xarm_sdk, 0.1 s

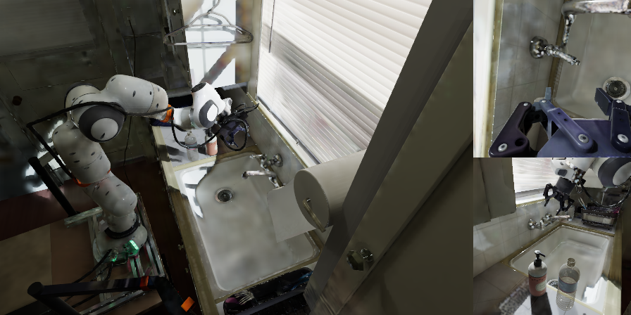R 598 86 263, 49 -17 -86, -87 -9 -48, 69. Camera 132 -757 1091, 33 64 -70, 89 -46 0
arm.set_servo_cartesian([598.1, 86.1, 263.1, -150.7, -10.8, -90.3])
arm.set_gripper_position(665)

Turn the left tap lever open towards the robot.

arm.set_servo_cartesian([598.1, 90.4, 264.1, -151.0, -10.8, -90.3])
arm.set_gripper_position(850)
